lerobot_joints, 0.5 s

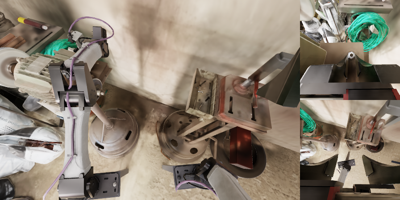R joints -40 63 104 -90 -20 -21, 163 -288 1355, 69 -14 -71, -20 -98 -1, 87. L joints -2 154 135 -36 -63 -51, 596 326 1048, 29 88 -37, 95 -32 -1, 24. Camera 60 8 1552, 46 -7 -88, -8 -100 4
{"right_j1.pos": -40.1, "right_j2.pos": 62.9, "right_j3.pos": 103.7, "right_j4.pos": -90.0, "right_j5.pos": -20.0, "right_j6.pos": -21.3, "right_grip.pos": 100, "left_j1.pos": -1.9, "left_j2.pos": 154.3, "left_j3.pos": 134.8, "left_j4.pos": -35.5, "left_j5.pos": -63.3, "left_j6.pos": -51.5, "left_grip.pos": 27}

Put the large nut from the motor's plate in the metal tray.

{"right_j1.pos": -40.1, "right_j2.pos": 62.9, "right_j3.pos": 103.7, "right_j4.pos": -90.0, "right_j5.pos": -20.0, "right_j6.pos": -21.3, "right_grip.pos": 100, "left_j1.pos": -2.5, "left_j2.pos": 153.9, "left_j3.pos": 139.0, "left_j4.pos": -42.0, "left_j5.pos": -62.9, "left_j6.pos": -52.9, "left_grip.pos": 0}
